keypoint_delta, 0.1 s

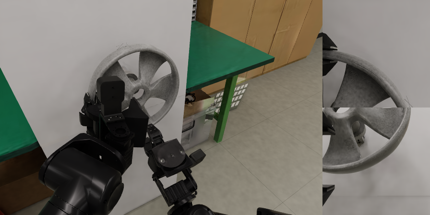R -48 524 516, -49 -25 84, -16 97 19, 74. L -188 362 486, -48 3 88, 86 19 47, 14. Camera 559, 0 63 78, 100 0 0

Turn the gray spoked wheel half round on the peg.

R501501500499496500499504501 L500500500488497493512502507
